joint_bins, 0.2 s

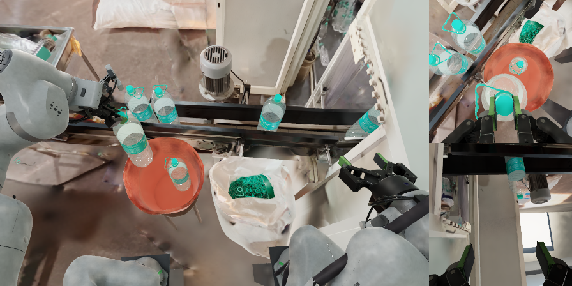R joints -49 -96 -2 -161 41 104 135, 245 -358 536, 84 3 -54, -2 100 2, 87. L joints -14 -28 19 -125 -12 110 65, 465 296 456, 23 -33 -92, -85 -53 -2, 25. Camera 24 25 1115, 45 -3 -89, -6 -100 0

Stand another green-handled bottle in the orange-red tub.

128 128 128 128 128 128 128 254 128 129 132 108 126 147 136 0
